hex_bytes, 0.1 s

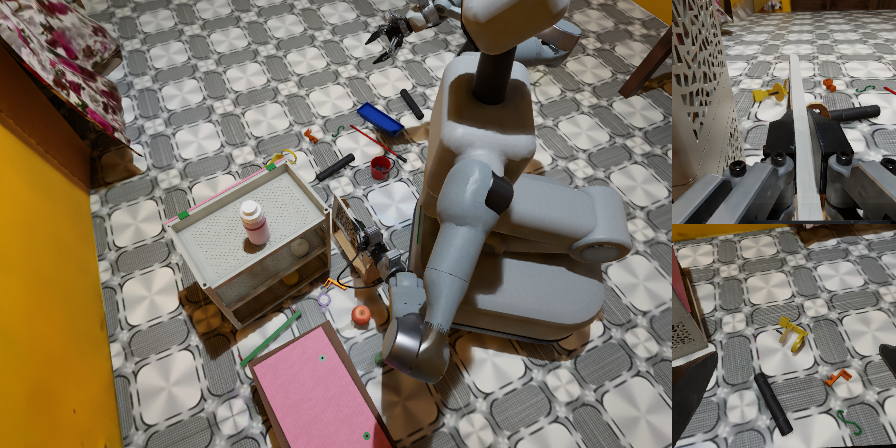R 113 831 1154, -81 57 -16, -22 -2 98, 101. L 57 1075 634, -49 16 86, 87 1 49, 9. Camera 1366, 0 87 50, 100 0 0

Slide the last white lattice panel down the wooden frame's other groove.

8008008008008008000007F37FC7F9800800800FFF
